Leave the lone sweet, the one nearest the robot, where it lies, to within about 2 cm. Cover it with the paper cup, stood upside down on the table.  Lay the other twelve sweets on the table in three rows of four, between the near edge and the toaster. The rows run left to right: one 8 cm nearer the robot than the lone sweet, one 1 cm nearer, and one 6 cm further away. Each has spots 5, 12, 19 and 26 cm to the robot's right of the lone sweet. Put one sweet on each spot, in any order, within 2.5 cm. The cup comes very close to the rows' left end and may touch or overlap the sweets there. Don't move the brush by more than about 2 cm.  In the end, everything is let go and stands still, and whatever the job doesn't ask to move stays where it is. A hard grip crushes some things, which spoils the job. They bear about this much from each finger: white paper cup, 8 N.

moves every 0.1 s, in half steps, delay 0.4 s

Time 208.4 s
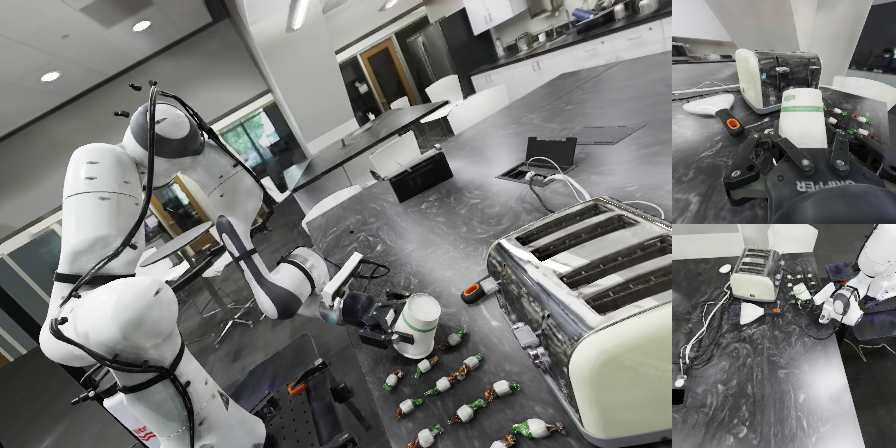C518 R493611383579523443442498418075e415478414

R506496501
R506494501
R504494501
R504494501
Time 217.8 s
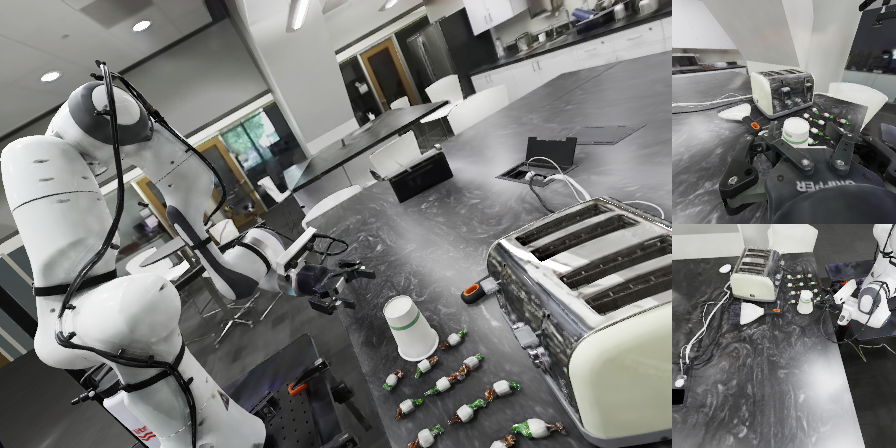C518 R475590398580522445443500418088e403462400

R498494500
R498494500
R498494502
R498494502
R498494502
R498494500
R498494500
R500496500
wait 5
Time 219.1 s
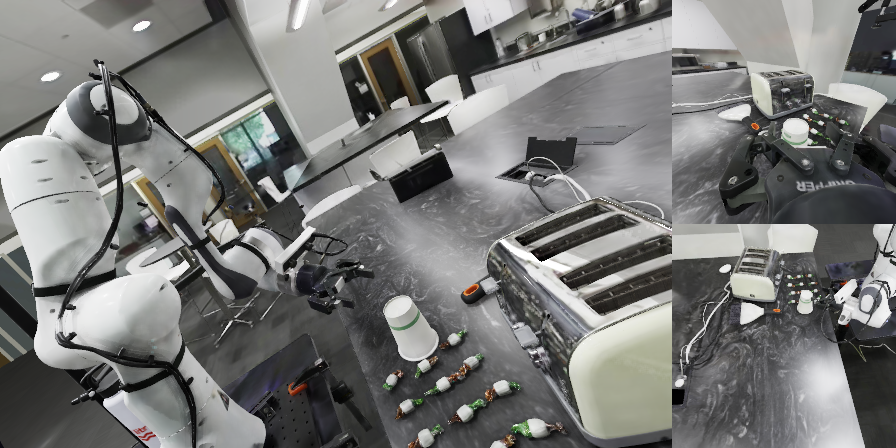C518 R475589398580521445443500418088e403461399

hold
hold
hold
hold
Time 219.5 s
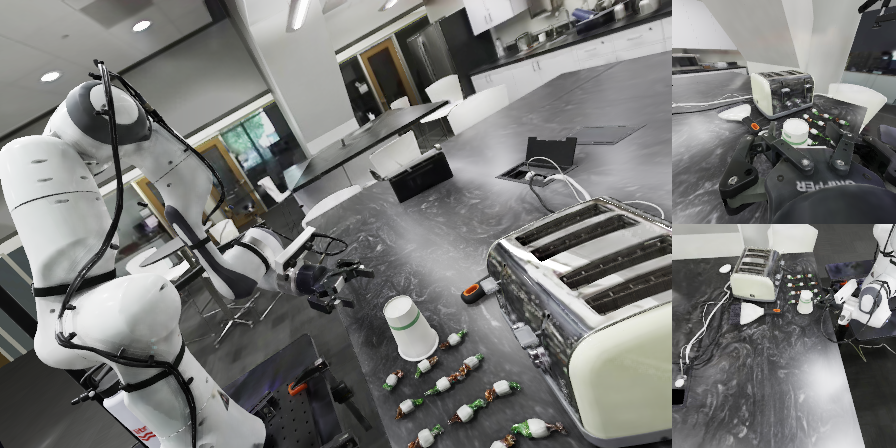C518 R475589398580521445443500418088e403461399

hold
hold
hold
hold
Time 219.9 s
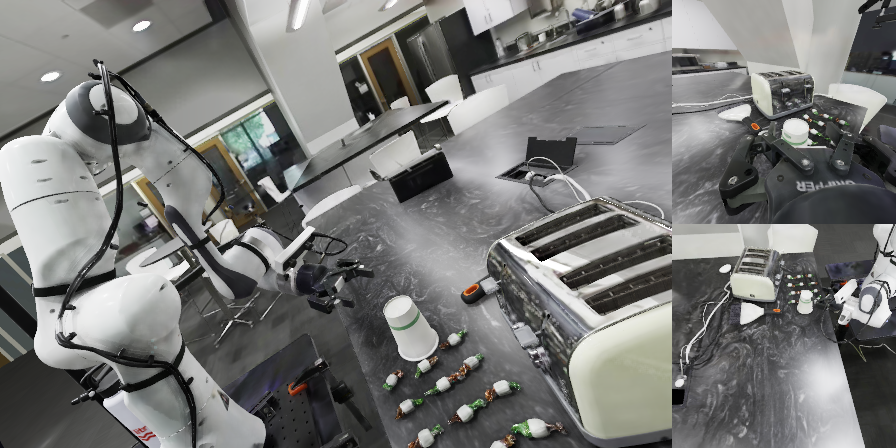C518 R475589398581521445443500418088e403461399

done
